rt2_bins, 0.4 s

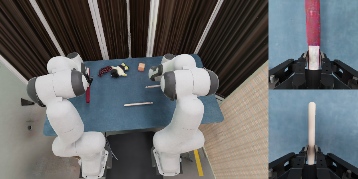R 505 -272 87, -1 1 -100, -99 -12 1, 14. L 527 342 100, -1 -2 -100, -7 100 -2, 28. Camera -169 -24 1135, 52 -1 -86, -4 -100 -1

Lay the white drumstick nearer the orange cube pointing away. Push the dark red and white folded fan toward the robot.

0 124 117 128 128 128 89 254 94 146 121 129 128 128 255
